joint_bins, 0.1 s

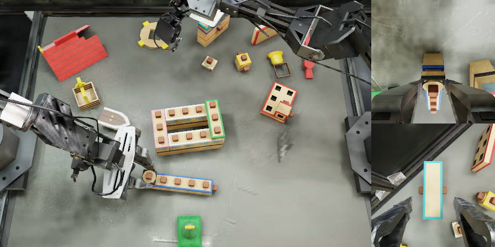R joints -27 49 -48 -30 97 -73, 336 -43 113, 36 -34 -87, -68 -73 0, 53. L joints -13 2 43 9 23 168, -69 95 52, -5 -42 -91, 99 -11 0, 30. Camera -267 12 839, 38 0 -92, 1 -100 0

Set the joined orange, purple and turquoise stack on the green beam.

128 128 128 128 128 128 254 128 128 128 128 128 128 0
